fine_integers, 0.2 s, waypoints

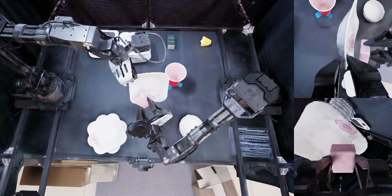R -108 2 204, 91 39 -12, -39 72 -57, 35. L -35 36 277, 4 -41 -91, -92 -37 13, 8. Camera -314 -22 805, 35 2 -94, 3 -100 -1
-10800,191,20369,-8288,14774,-1545,3514,-3526,3580,27748,23250,-15315,3815,759

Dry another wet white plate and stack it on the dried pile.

-10785,188,20639,-8268,14808,-1477,0,-3332,3458,28225,23200,-15161,3928,0
